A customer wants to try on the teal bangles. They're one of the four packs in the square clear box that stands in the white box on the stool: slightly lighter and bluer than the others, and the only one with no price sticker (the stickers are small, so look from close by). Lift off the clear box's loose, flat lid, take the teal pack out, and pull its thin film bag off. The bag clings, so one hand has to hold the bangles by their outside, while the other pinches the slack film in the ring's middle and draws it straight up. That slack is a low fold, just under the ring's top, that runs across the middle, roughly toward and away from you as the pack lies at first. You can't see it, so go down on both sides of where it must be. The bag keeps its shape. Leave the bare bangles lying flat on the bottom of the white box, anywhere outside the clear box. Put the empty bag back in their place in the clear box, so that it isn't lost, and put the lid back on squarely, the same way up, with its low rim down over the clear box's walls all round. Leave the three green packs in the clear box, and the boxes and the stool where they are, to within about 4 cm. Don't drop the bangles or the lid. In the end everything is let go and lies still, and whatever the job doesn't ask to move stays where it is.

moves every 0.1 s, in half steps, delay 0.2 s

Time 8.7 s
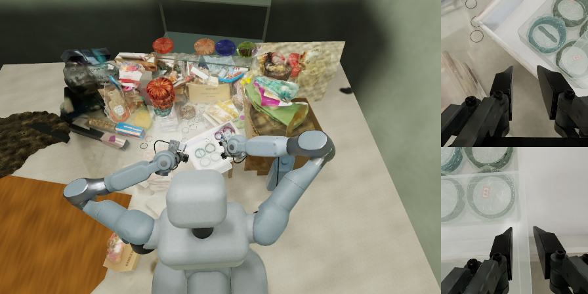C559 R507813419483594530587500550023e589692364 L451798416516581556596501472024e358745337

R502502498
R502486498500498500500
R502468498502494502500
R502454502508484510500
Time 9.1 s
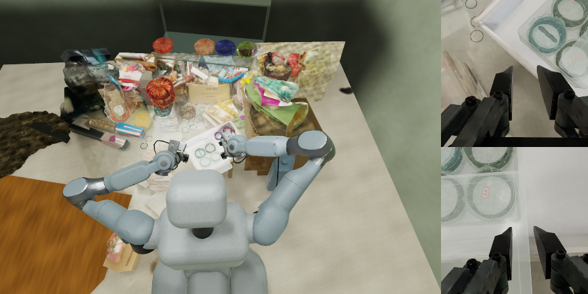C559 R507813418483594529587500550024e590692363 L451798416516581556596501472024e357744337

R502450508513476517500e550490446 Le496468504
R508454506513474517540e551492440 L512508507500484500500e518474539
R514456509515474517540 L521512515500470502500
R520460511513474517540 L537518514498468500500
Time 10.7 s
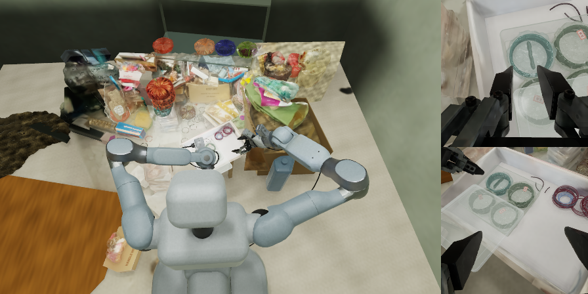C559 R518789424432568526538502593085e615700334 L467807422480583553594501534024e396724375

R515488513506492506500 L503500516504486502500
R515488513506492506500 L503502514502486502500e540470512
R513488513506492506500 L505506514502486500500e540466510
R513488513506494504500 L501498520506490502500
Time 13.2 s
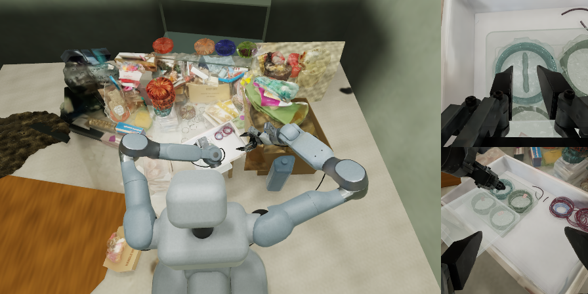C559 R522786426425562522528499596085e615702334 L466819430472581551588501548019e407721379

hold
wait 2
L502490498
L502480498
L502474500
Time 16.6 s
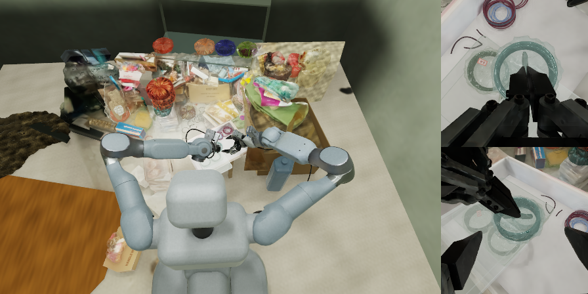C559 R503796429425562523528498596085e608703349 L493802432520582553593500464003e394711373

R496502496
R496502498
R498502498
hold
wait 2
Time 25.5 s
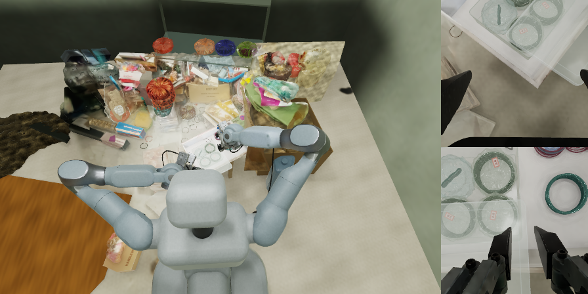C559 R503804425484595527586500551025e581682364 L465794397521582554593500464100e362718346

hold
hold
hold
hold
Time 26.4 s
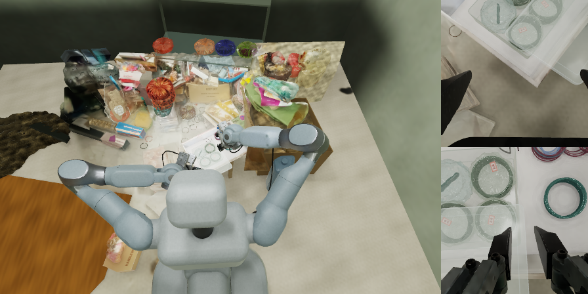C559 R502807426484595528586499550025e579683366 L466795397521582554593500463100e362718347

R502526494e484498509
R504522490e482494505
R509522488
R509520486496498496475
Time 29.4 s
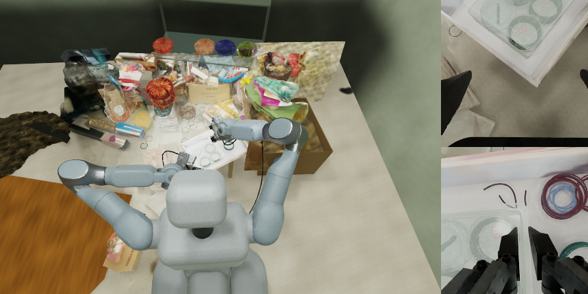C559 R491814445476592532586505550013e565688376 L466795397521582554593500463100e362718347

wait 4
R498508502504500502490
R498516502
R501516488
R501508484
R501504486506500498490
R500502490510500498490
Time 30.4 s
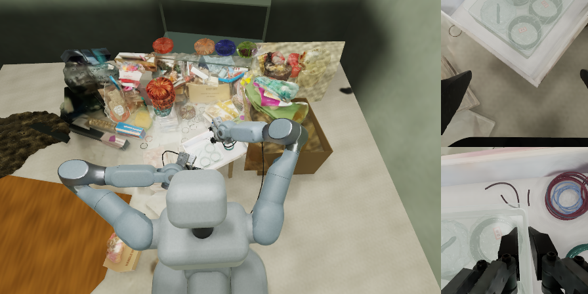C559 R490816445475591533586505550013e565689376 L466795397521582554593500463100e362718347

R500506490508498498490
R500508492506500496490
R502506494504500498514
R500504494500500500512
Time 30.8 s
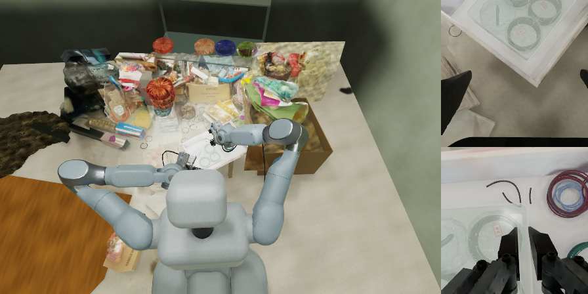C559 R490816444476589539586501551013e565689376 L466795397521582554593500463100e362718347

R502504496498500500510
R502502498
R504502500
R502502500
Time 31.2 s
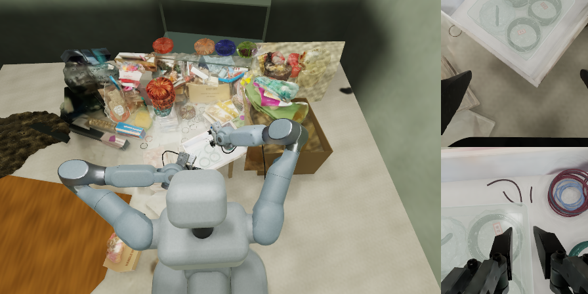C559 R489817443477589540586500551023e565689376 L466795397521582554593500463100e362718347

hold
R506464494500500500540
R510424490500500500540
R519406481502500500540
R525410467504500500540e563462445
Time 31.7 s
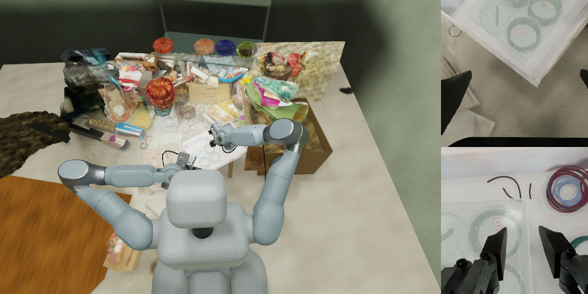C559 R491813442477589539586500551044e567687374 L466795397521582554593500463100e362718347

R536422454502500500536e571470439
R534426447500498502523
R519452469502498502510
R504482492
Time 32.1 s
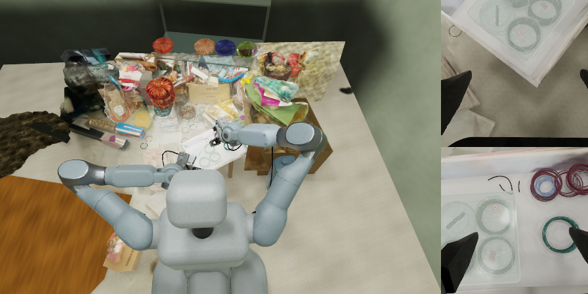C559 R498797435478589539586499550096e577679364 L466795397521582554593500463100e362718347

hold
hold
hold
hold
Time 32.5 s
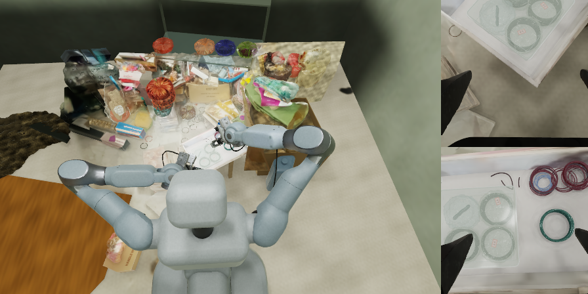C559 R499793432477589540586500551101e581677360 L466795397521582554593500463100e362718347

hold
hold
hold
hold
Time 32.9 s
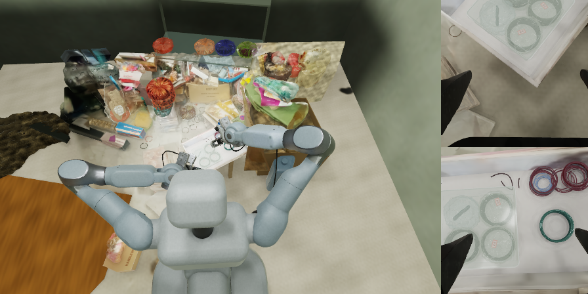C559 R499793432477589540586500551101e581677360 L466795397521582554593500463100e362718347

hold
hold
hold
hold
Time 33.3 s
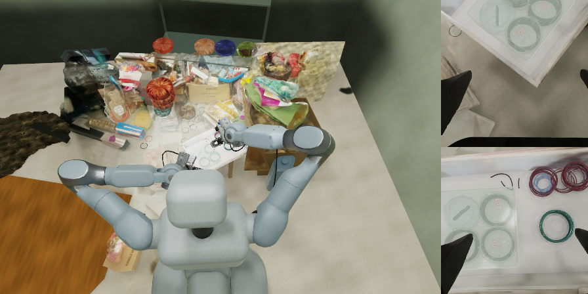C559 R499793432477589540586499551101e581677359 L466795397521582554593500463100e362718347

hold
hold
hold
hold
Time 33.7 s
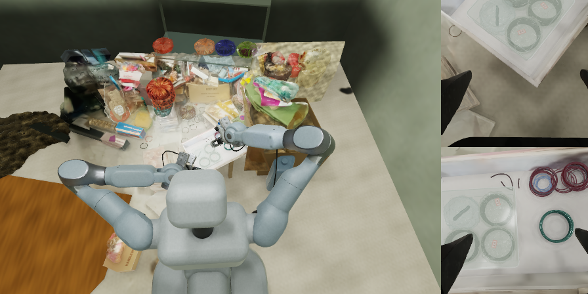C559 R499793432477589540586499551101e581677359 L466795397521582554593500463100e362718347

done
